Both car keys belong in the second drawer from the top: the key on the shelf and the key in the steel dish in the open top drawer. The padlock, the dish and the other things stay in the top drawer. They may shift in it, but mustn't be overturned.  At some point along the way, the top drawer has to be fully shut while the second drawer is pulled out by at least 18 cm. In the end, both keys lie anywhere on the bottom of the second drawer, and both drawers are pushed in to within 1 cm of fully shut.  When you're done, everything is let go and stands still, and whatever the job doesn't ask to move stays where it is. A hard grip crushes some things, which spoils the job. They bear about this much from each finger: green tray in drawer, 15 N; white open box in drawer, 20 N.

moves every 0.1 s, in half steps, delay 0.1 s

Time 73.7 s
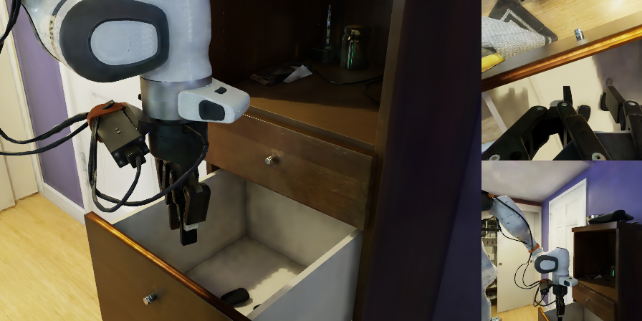C525 R477595397499600496451504587038e396458354

R408494433499488516494
R426494449500490513500
R435516459503492511500
R442540465503494509500
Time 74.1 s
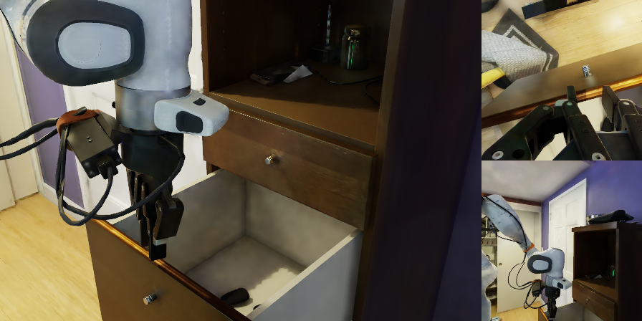C525 R468596389494600493448503585030e389458351

R445554468503494509500
R465568485503496505500
R485578500503496503500
R514560528506496500500
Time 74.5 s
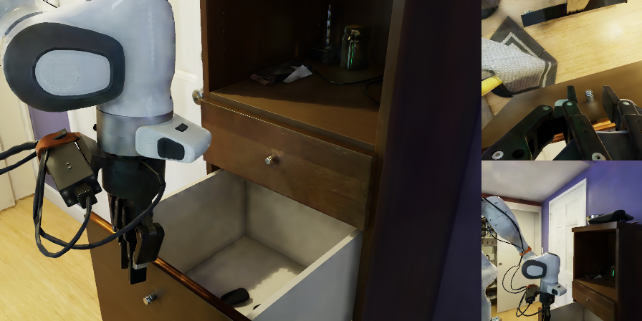C525 R462603385492599493447502585030e390458351

R537542549508496496500
R537522549508496496500
R546512561511496491500
R557504572516496484500
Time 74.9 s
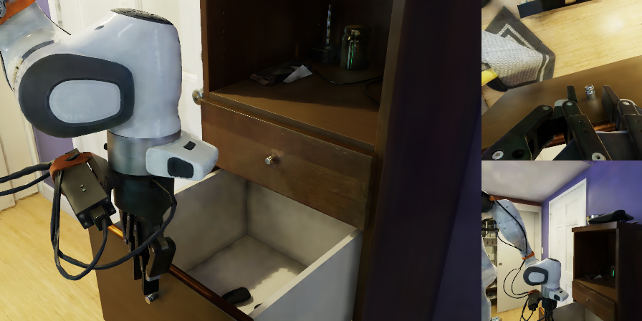C525 R466609388494600495446501584030e399458355

R566502584519496479500
R570500589520496477500
R574500592520496475500
R574500592520496475500
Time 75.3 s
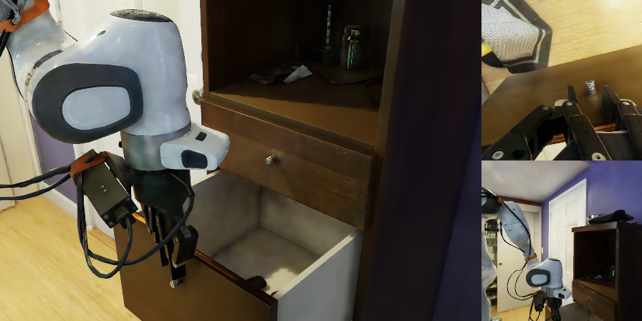C525 R475609397506600503444501583030e405459358

R574500592520496475500
R574502592520498475500
R574502590520498475500
R576502591520498475500
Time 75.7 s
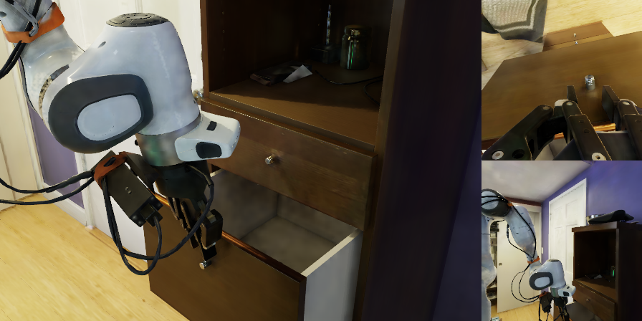C525 R485609409519597513442501582030e413460363

R576502591520496475500
R578502592520496475500
R575502587517496478500
R570504579515498480500
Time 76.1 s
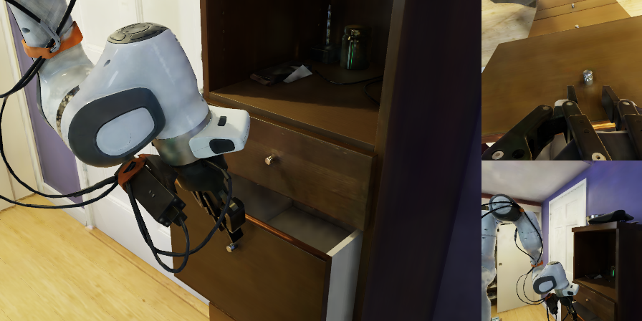C525 R495609420531592523441500581030e422464369

R563504568512498483500
R552504556511500487500
R544504545507500492500
R537502535
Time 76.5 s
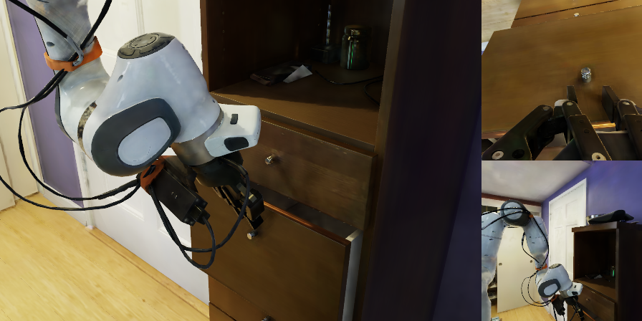C525 R503609430538588529439500579030e429468375

R533502529
R528500525
R524500522
R523500520
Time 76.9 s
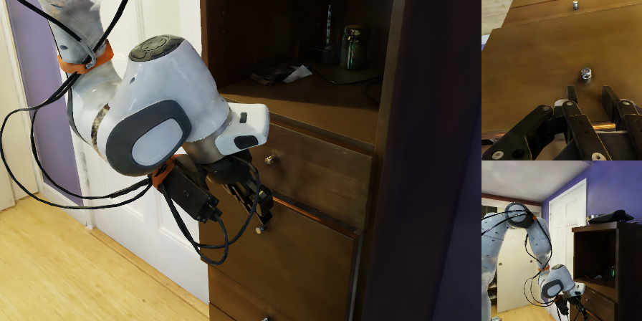C525 R506609433539587530439500579030e431469376

R521500519
R521500519
R517500514
R513500511
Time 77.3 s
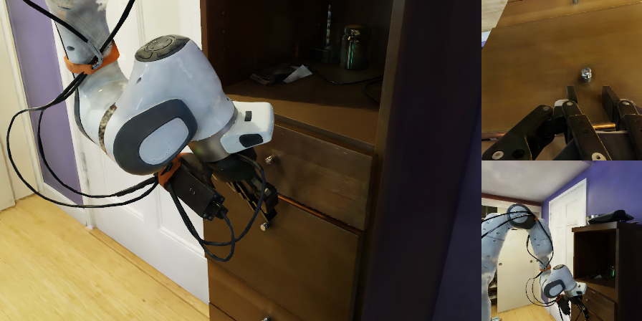C525 R508609435540587531439500579030e432470378

R511500506
R507500504
R508500502
R506500502
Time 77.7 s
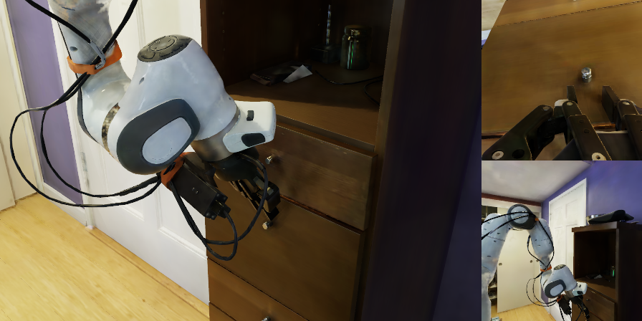C525 R509609436540586531439500579030e432471378

R506500502
R504500501
R495492490498500499510
R486484479498500499510
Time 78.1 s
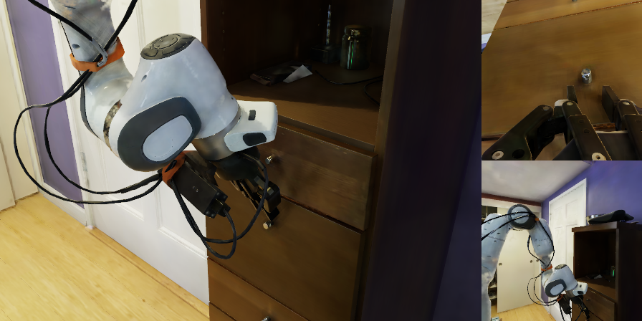C525 R509609436539587530440500580032e432471378

R469472465500498500530
R456464455500498500523
R446460445500498500522
R449466450498498499513
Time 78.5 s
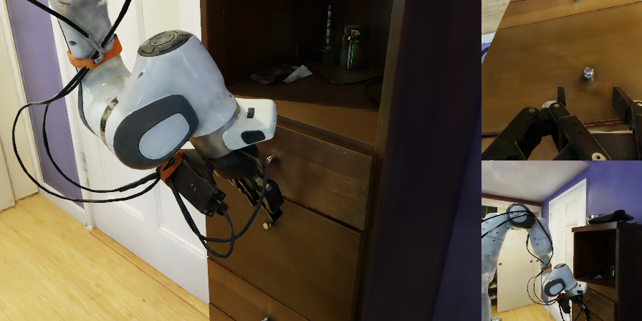C525 R508608434540587530441500581055e430469377

R448470452498496499527
R451474457498496499522
R454478458499496502519
R458480460499496502511
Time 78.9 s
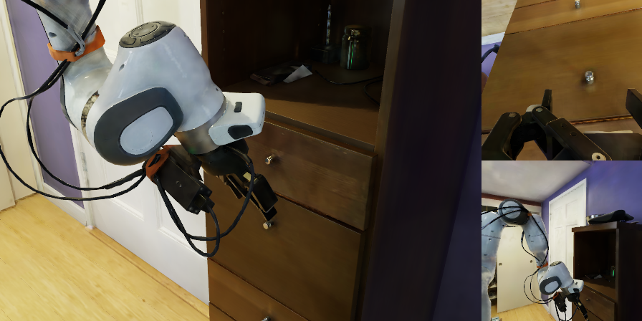C525 R504604430540587530441500580079e426466373

R462482461
R463484463
R460484468
R459484470
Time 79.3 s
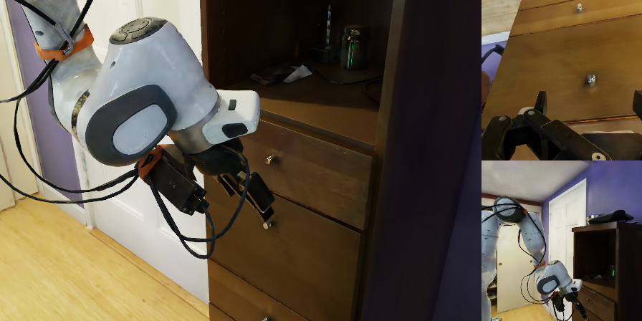C525 R503602427540587530440500580086e424464370

R462486473
R467490477
R471492480
R472494481
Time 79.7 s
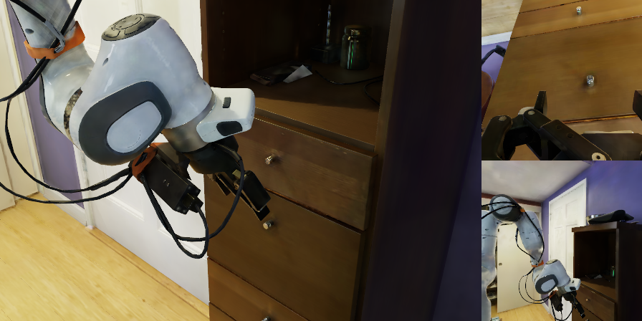C525 R501601425540587530440500580086e422463368

R474496483
R474496481
R478496485
R485494489
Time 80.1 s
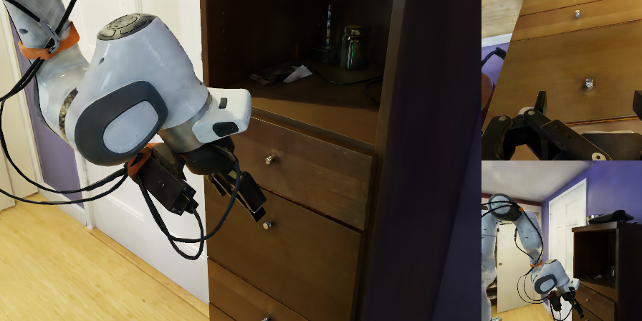C525 R499601424539587530440500580086e420463367

R491496495
hold
hold
R503502503
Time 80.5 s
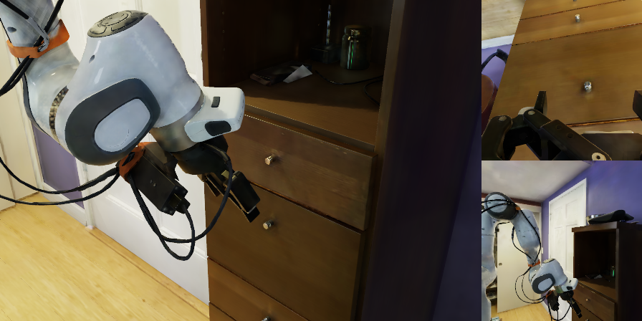C525 R497600423539587530440500580086e418462366

R505502504
R505502504
R505502504
R505502504
R505502504
R505502504
R503502503
R504504501
R502504501
R502504501
R502504501
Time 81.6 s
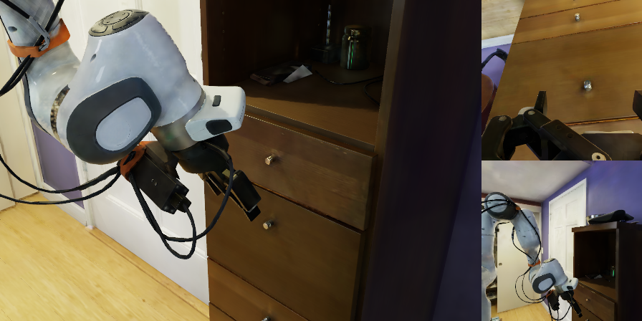C525 R497600423539587530440500580086e418462366

hold
hold
hold
hold
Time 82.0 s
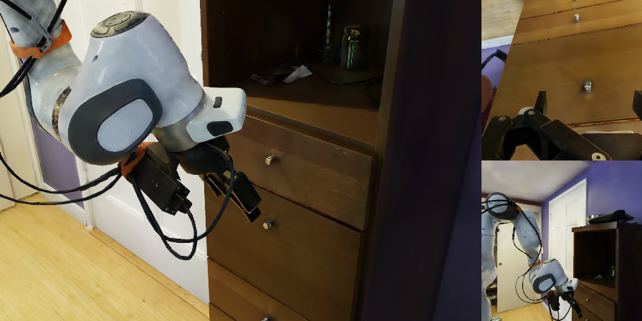C525 R497600423539587530440500580086e419462366

hold
hold
hold
hold
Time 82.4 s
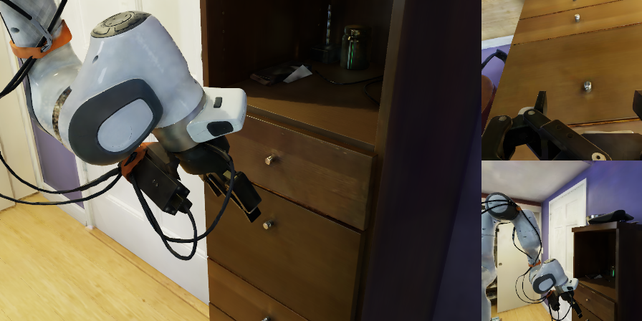C525 R498600423539587530440500580086e419462366

hold
hold
hold
hold
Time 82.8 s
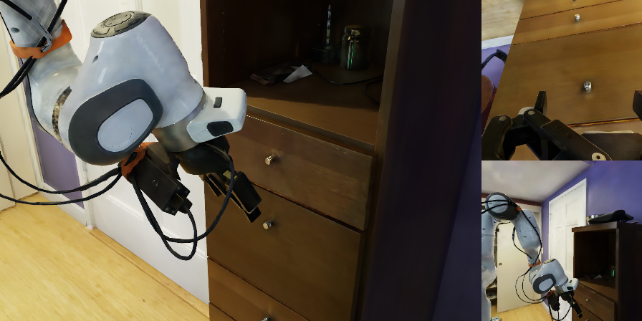C525 R498600423539587530440500580086e419462366

hold
hold
hold
hold
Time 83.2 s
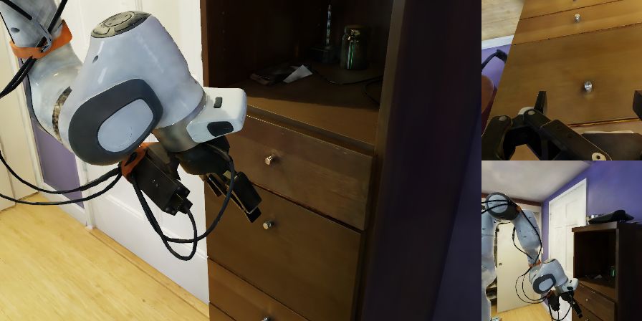C525 R498600423539587530440500580086e419462366

done
